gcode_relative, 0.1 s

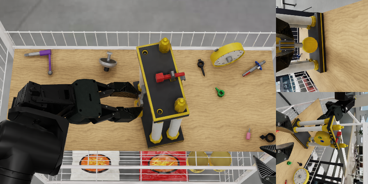R 425 -210 186, 61 72 -35, 77 -64 1, 20. L 558 34 113, 19 -81 -55, 98 20 5, 21. Camera 238 30 1025, 35 0 -94, 1 -100 0

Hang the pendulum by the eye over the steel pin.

T1 G91 G1 X0.0 Y0.0 Z0.0 A0.0 B0.0 C0.0 S20.1
T2 G91 G1 X1.3 Y-2.7 Z0.4 A-0.2 B0.3 C0.2 S0.0
